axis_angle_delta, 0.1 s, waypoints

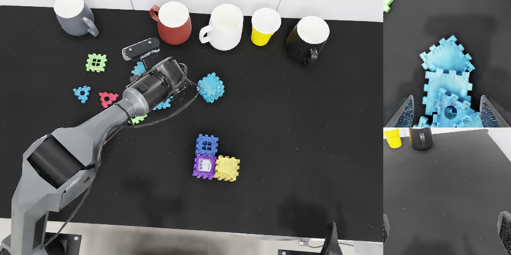R 97 -330 201, 89 -13 -44, -15 -99 -2, 100. L 444 105 38, 37 31 -87, 51 -86 -9, 61. Camera 98 -28 798, 28 2 -96, 8 -100 0

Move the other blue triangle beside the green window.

right position: 0.0 -0.1 0.0; rotation: -0.84 -0.14 -0.53 0.2
left position: -0.1 -0.8 -1.2; rotation: -0.68 0.32 -0.66 2.1; gripper: 6.1
